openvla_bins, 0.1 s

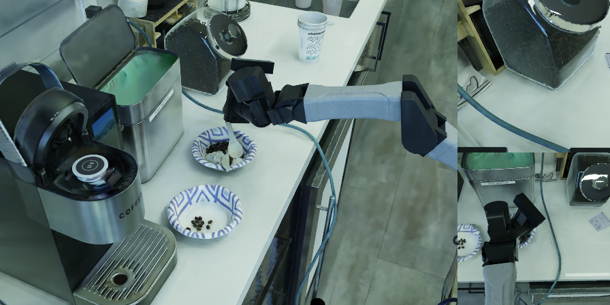R -4 -100 1232, -36 -33 87, 92 0 38, 7. Camera 790, 0 -77 -64

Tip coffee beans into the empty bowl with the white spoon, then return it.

128 130 129 128 129 127 1
